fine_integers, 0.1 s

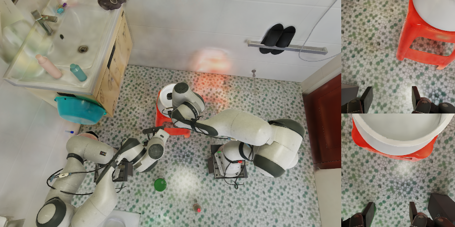R 219 -72 654, -4 0 -100, 17 -99 0, 55. L 83 81 615, 38 8 -92, 17 -98 -1, 59. Camera -183 -12 1727, 37 -1 -93, -3 -100 0
21889,-7189,65418,31287,2634,-629,5471,8297,8088,61452,-30242,-2608,-6103,5898

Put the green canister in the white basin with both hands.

20503,-5707,63804,31284,2753,-1064,5554,6335,7159,59569,-30253,-2667,-6002,5983
